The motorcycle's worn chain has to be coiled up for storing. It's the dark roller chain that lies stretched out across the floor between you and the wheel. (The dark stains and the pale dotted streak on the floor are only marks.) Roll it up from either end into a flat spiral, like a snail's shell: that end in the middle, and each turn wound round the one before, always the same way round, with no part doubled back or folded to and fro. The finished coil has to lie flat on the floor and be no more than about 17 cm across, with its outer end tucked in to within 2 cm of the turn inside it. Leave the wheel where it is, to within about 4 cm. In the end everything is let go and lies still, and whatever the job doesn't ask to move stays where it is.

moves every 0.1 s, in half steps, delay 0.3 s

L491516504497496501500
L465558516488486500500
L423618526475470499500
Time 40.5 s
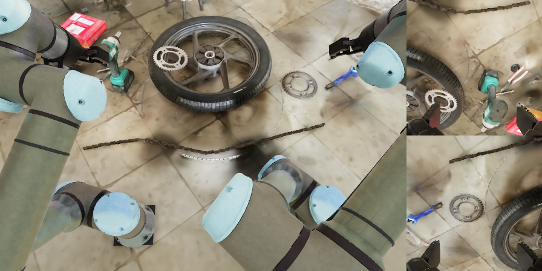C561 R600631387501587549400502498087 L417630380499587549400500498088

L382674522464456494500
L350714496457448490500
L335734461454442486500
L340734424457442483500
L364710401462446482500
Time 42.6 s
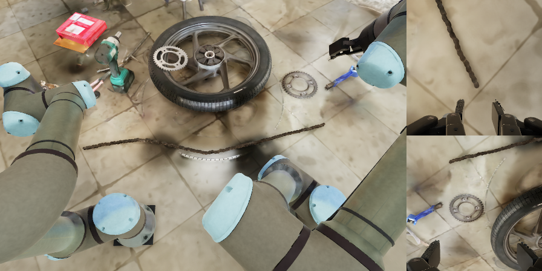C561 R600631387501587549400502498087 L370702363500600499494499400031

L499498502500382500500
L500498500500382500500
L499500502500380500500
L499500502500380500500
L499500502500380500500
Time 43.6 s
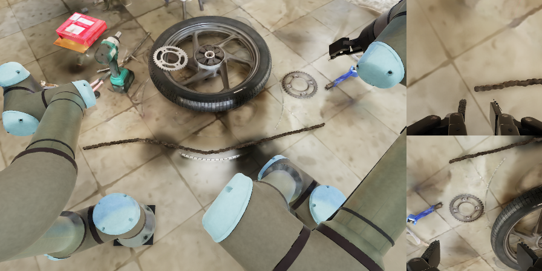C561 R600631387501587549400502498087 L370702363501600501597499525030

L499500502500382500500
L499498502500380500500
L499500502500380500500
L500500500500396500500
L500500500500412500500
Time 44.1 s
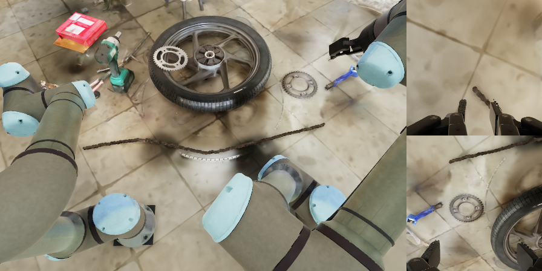C561 R600631387501587549400502498087 L369702363500600501546499589030

L500500500500452500500
L500500500500480500500
hold
hold
L499514502
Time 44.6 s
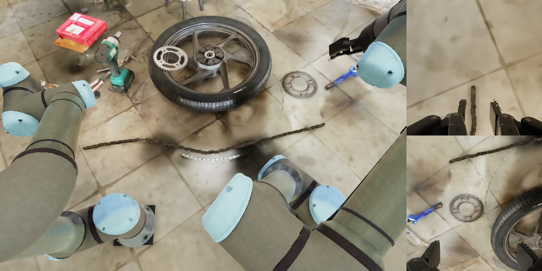C561 R600631387501587549400502498087 L369702363500600501481499598030

L500554504
L502600504500498500500
L508626495
L512618488
L510584487
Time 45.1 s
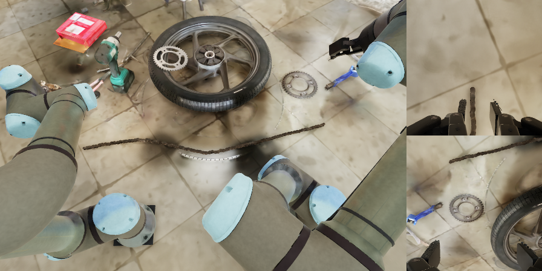C561 R600631387501587549400502498087 L369710364500600501481499598030

L504540493
L501510498
hold
hold
hold
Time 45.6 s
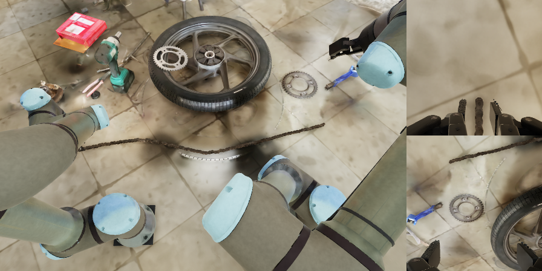C561 R600631387501587549400502498087 L371727362500600501480499598030

L503508507
L506516509
L506516509
L502516504
L499516502
L500514500
L500512500
L500514500
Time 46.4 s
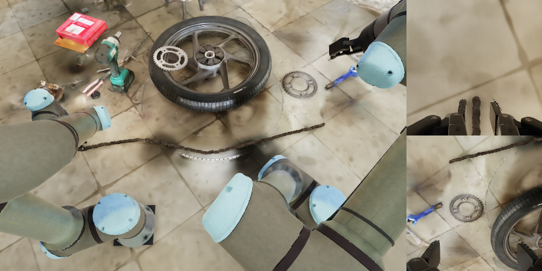C561 R600631387501587549400502498087 L372730363500600501480499598030

L500512500
L500506500500500500489
L500500500500502500489
L500500500500510500470
L500500500500518500480
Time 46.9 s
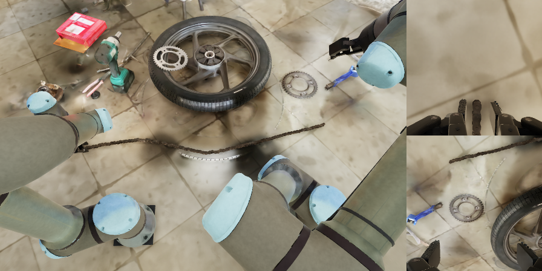C561 R600631387501587549400502498087 L372732363500600501480499598030

L500500500500530500481
L500498500500538500490
L500498500500576500490
L500498500500608500490
L499498502500630500490
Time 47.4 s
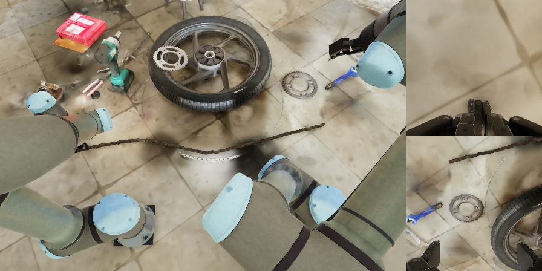C561 R600631387501587549400502498087 L372732363500600501497499600010

L499498502502630501490
L499498502502630501490
L498500499502630501490
L498498499500630500490
L498498499500630500490
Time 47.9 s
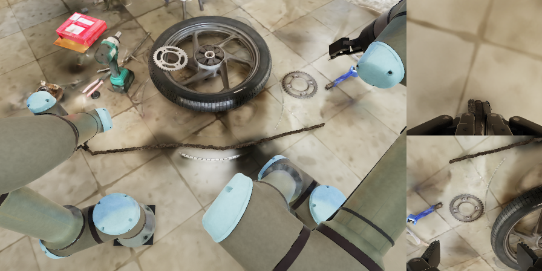C561 R600631387501587549400502498087 L372732363501600501572499570011

L499498502500630500490
L499498502502630501490
L499498502502630501490
L497500501502630501490
L497500501499630502490
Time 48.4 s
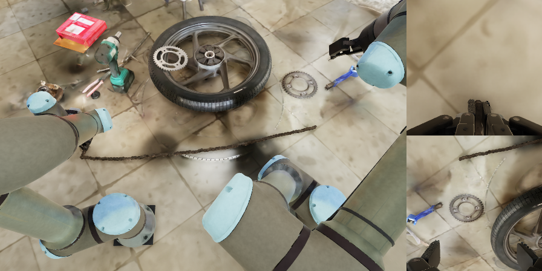C561 R600631387501587549400502498087 L372732363501600500593499464011

L497500501499630502490
L498500499499630502490
L499498502500630500490
L499498502500630500490
L500498500500630500490
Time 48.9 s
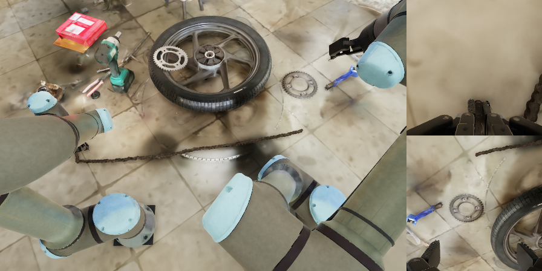C561 R600631387501587549400502498087 L372732363501600499517499401011

L499498502500630500490
L499498502500630500490
L499500502500630500490
L499500502500630500490
L499500502500628500490
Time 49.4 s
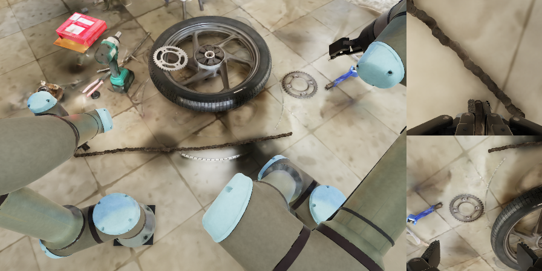C561 R600631387501587549400502498087 L372732363500600499431499427011

L498500499500628500490
L498500499500630500490
L500500500500630500490
L499498502500630500490
L499498502500630500490
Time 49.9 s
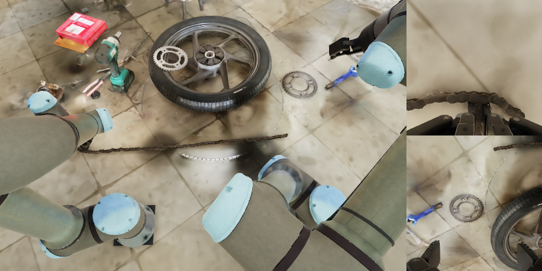C561 R600631387501587549400502498087 L372732363499600499405499532011

L499498502500630500490
L499500502500630500490
L499500502500630500490
L499500502500630500490
L500498500500630500490
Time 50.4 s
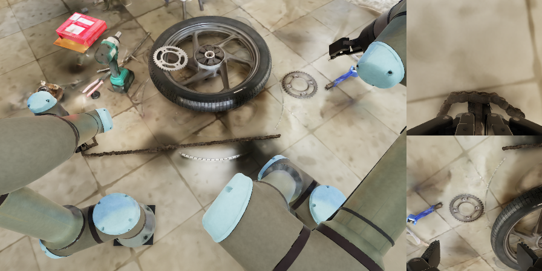C561 R600631387501587549400502498087 L372732363499600500479500598011

L498498499500630500490
L498498499500630500490
L497500501500630500490
L499500502500630500490
L499500502500630500490
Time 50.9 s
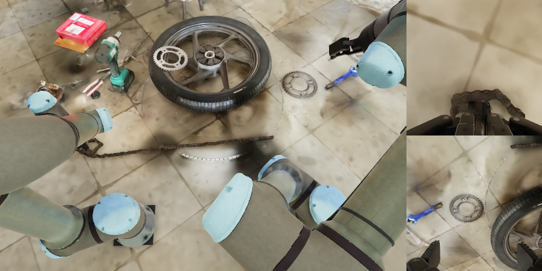C561 R600631387501587549400502498087 L372732363500600501573499568011

L500498500500630500490
L498498499500630500490
L498498499500630500490
L497500501500630500490
L497500501500628500490
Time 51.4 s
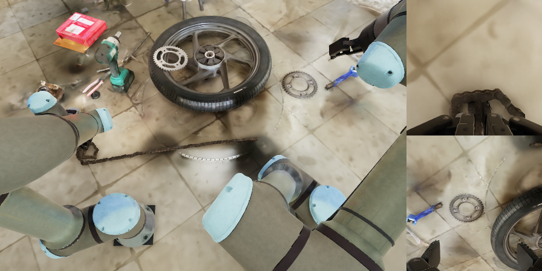C561 R600631387501587549400502498087 L372732363501600500598499482011

L497500501500628500490
L497498501500630500490
L498498499500630500490
L498498499500630500490
L499498502502630501490
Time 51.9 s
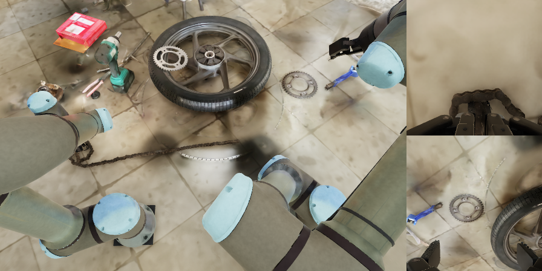C561 R600631387501587549400502498087 L372732363501600499525499403011

L499500502500630500490
L499500502500630500490
L497500501500606500490
L497498501500584500490
L497498501500542500514
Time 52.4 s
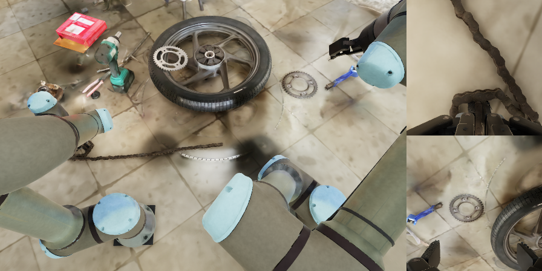C561 R600631387501587549400502498087 L372732363500600499438499422011

L500498500500518500512
L499494502502500501512
L499490502502498501505
L500472500
L500460500
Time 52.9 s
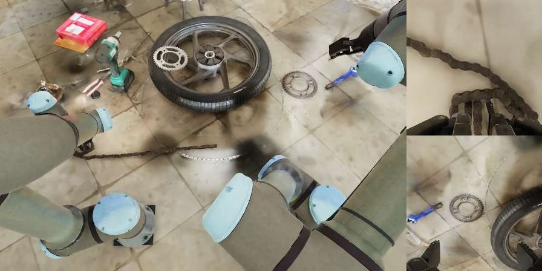C561 R600631387501587549400502498087 L372732363500600499409499459023

L499466502
L499486502
hold
hold
L498498499500472500500
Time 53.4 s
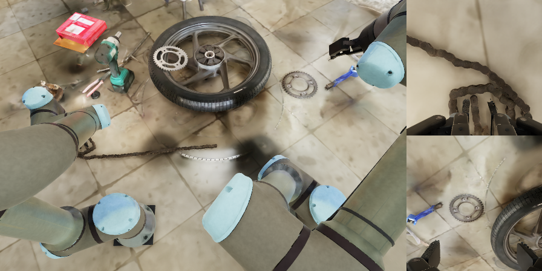C561 R600631387501587549400502498087 L372727363499600499409499458022

L498498499500444500500
L500498500500404500500
L500500500500386500500
L500500500500370500500
L500500500500370500500
L500500500500370500500
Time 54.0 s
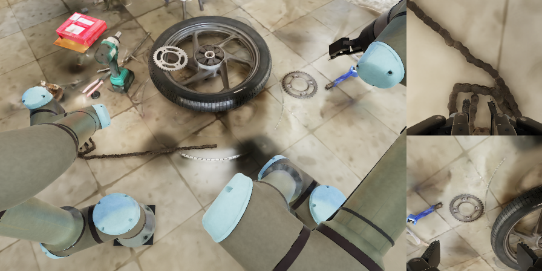C561 R600631387501587549400502498087 L372727363500600499441499420022

L500500500500372500500
L500500500500370500500
L499500502500370500500
L499500502500370500500
L500500500500372500500
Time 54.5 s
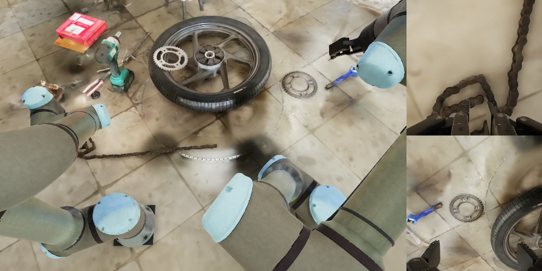C561 R600631387501587549400502498087 L372726363500600499529499404022

L500500500500370500500
L500500500500370500500
L500500500500370500500
L500500500500370500500
L498500499500370500500
